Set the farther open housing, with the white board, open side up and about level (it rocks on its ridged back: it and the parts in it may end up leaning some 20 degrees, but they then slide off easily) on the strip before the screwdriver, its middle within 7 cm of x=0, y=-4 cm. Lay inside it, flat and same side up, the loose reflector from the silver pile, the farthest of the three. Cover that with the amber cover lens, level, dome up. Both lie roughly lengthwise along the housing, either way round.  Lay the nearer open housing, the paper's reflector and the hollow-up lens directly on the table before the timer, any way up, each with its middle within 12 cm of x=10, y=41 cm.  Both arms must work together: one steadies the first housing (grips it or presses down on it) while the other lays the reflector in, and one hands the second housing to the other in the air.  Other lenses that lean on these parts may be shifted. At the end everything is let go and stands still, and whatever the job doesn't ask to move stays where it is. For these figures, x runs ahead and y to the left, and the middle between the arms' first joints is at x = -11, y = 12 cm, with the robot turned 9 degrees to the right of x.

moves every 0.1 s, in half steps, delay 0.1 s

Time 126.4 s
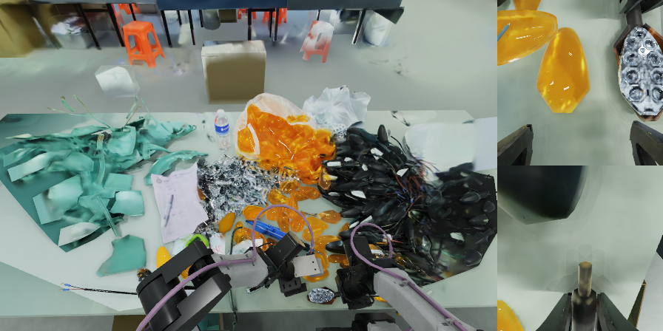C548 R574704299498600505514505401015 L542696309560580507512499401064

L501498516500504490500
L501500516500504490500
L502498513500504490500
L503496507499504492500
L504494503499504494500
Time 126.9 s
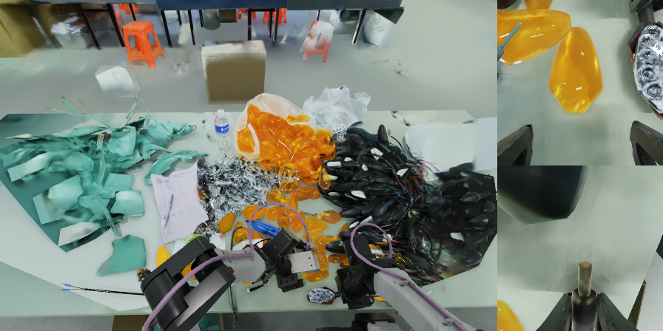C548 R574704299498600505514505401015 L541698312563577506511499401064

L506492503499502496500
L504494503
L502494502
L504494503
L504496503
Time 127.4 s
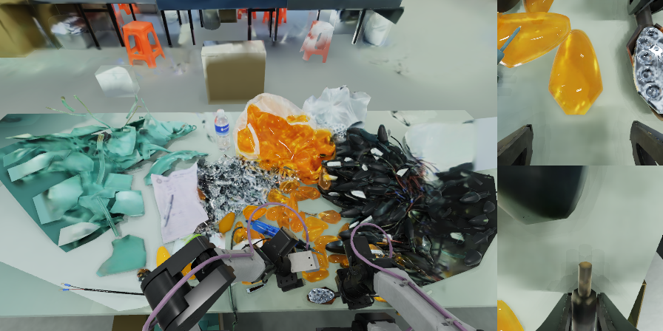C548 R574704299498600505514505401015 L541697312564577506510499401064

L504496503
L504496503
L504496503
L504496503
L504496503
L502496502
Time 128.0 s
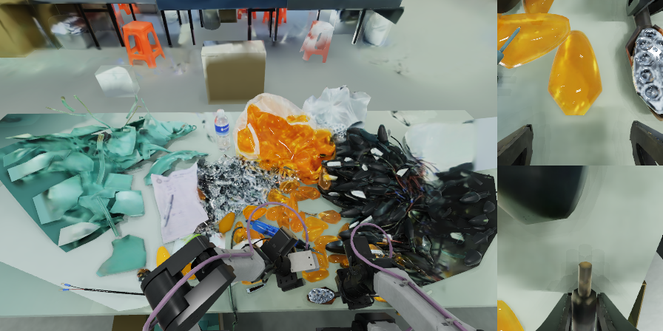C548 R574704299498600505514505401015 L541697312564576505510498401064

hold
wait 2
L515516507499506504500
L532532514498512510500
L541546511498510510500
L537552499499508508500
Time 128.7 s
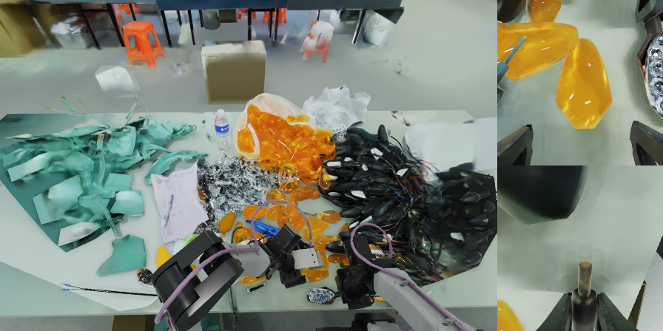C548 R574704299498600505514505401015 L545699315564577504508499400064

L524546488499504504500
L524536492
L522520502
L517514505
L508512501
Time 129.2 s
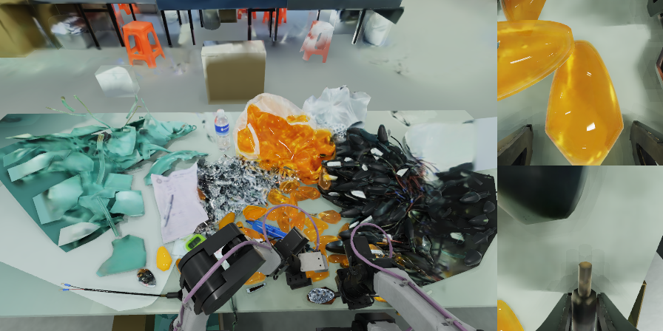C548 R574704299498600505514505401015 L550706315563578501504498400064

L502512498
L499512496499496506500
L497512495499496506500
L497512495499496506495
L496512497497496506495
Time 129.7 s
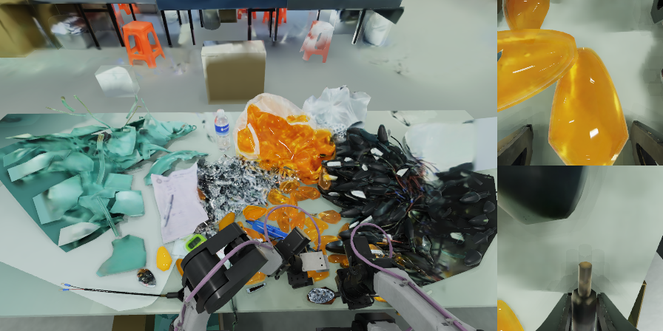C548 R574704299498600505514505401015 L551706315563577502504499400063

L495512495497498504494
L495512495497498504494
L493512495497498504494
L491510492497500504494
L491510492497500504494
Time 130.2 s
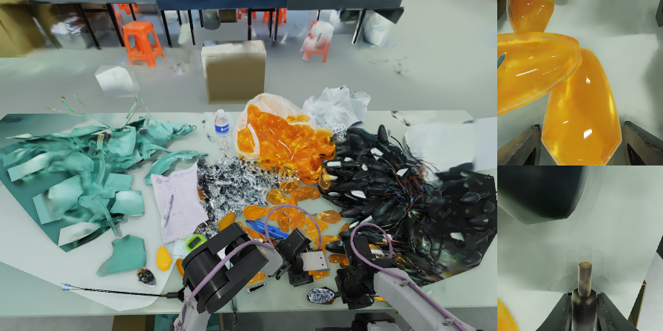C548 R574704299498600505514505401015 L552706316563577503506500400053

L491510494497500504495
L491510492497500504495
L483502491497500504507
L475494489
L468478486
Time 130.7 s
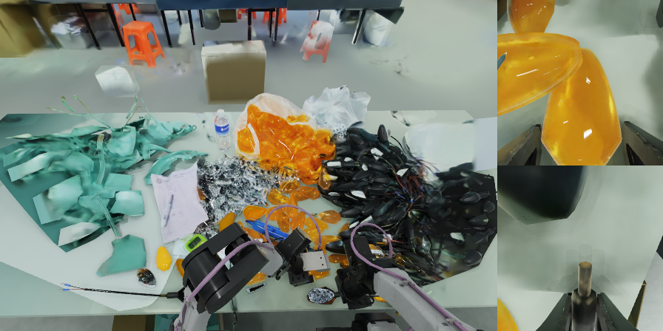C548 R574704299498600505514505401015 L552706316564577503506500400052

L462460485
L462432485
L469410490
L485416503505502495500
L497436508507502493500
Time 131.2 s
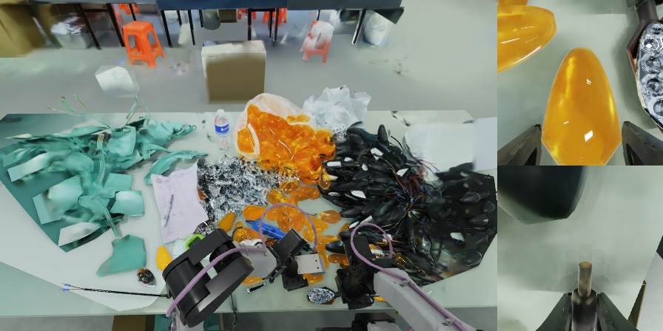C548 R574704299498600505514505401015 L545701311559580500506496400052

L502462511505502493500
L508466514508502491500
L513462519510502490500
L513460519510502490500
L513462517510502490500
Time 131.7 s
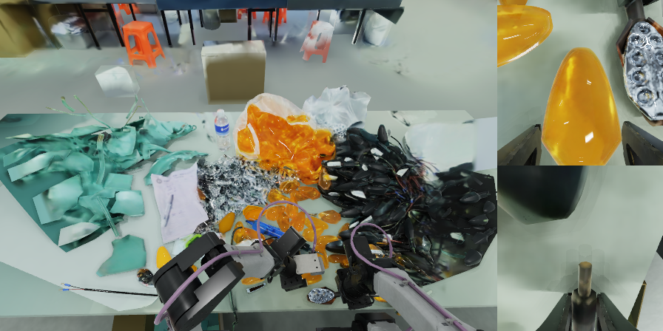C548 R574704299498600505514505401015 L543699310558582499506495400052

L514466515508502489500
L512476510505502493500
L509488506
L506494501
hold
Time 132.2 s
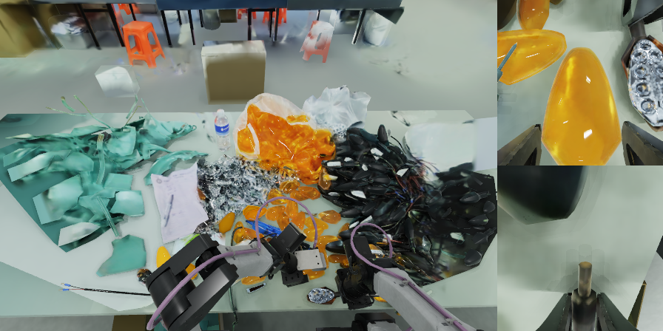C548 R574704299498600505514505401015 L545695312561579502506499400052

hold
hold
R500496502 L503498484498498500500
R499492506 L505494470500494502500
R498492514 L506492456499490504500
R496492522 L501498449499486506500
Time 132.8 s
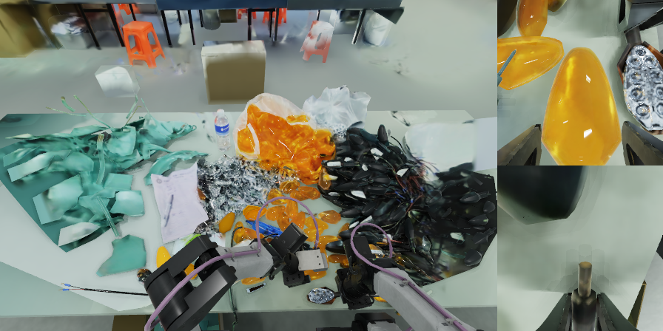C548 R574704299498600505514505401015 L546693310562578502505499400052

R497492530 L496506455498480510500
R495490540 L493512462498478512500
R496494536 L497518473498478510500
R496498534508500499500 L496526479498480510500
R497498530510502500500 L497536491499482508500
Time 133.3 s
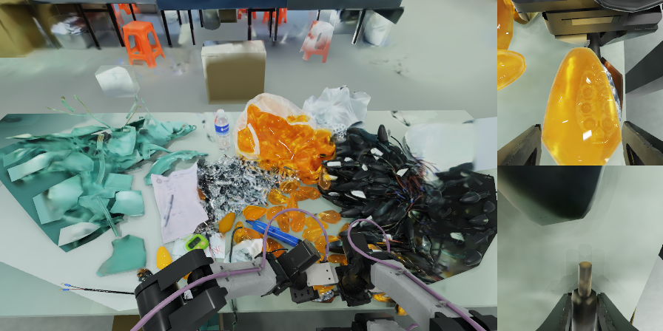C548 R573705300498600500514501401015 L549691301560580505509499400052

R497498528510502500500 L500536498499486506500
R497498526510500502500 L501538504499488506500
R498498520506500501500 L500542502499492508500
R498498514 L500542500499494508500
R498498514 L502540500501494506500
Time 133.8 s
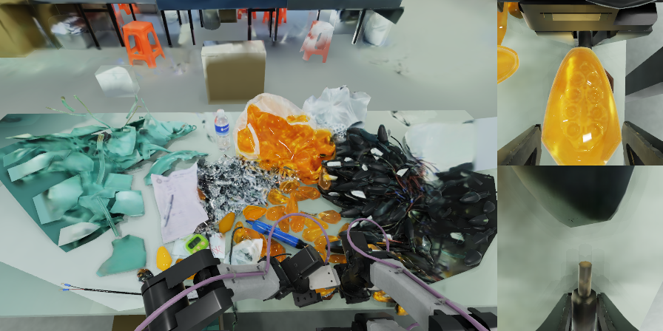C548 R573705302498600503514503401015 L550694300559580507513499401052

R498498512 L504538501501494504500
R498498512 L504532503501494504500
R498498512 L500528502501494504500
R498498510 L496526501499494506500
R499498508 L496524501499494506500
